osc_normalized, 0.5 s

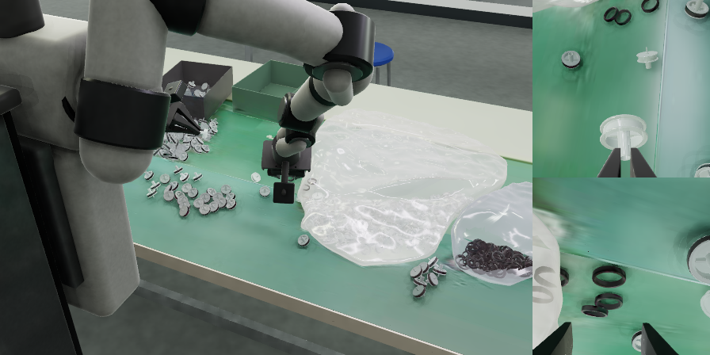R 470 -146 51, 48 15 -87, -32 95 -1, 33. L 454 75 121, 35 -75 -56, -91 -12 -41, 4. Camera -441 -506 692, 76 34 -55, 41 -91 0

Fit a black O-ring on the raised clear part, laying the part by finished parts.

[0.068, 0.020, -0.080, 0.029, 0.012, -0.069, 0.26, -0.015, 0.094, 0.046, -0.291, 0.080, -0.033, 1.00]
